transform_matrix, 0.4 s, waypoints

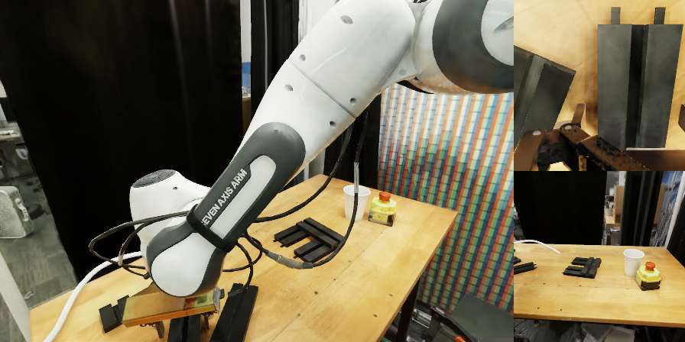R 487 418 10, 0 0 -100, 40 92 0, 84. Camera 85 488 494, 78 -51 -35, -56 -83 -4
matrix: -0.916 0.401 -0.005 0.487 0.401 0.916 0.000 0.418 0.004 -0.002 -1.000 0.010; gripper: 0.084

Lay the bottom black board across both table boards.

matrix: -0.916 0.401 -0.006 0.487 0.401 0.916 -0.001 0.418 0.005 -0.003 -1.000 0.012; gripper: 0.080
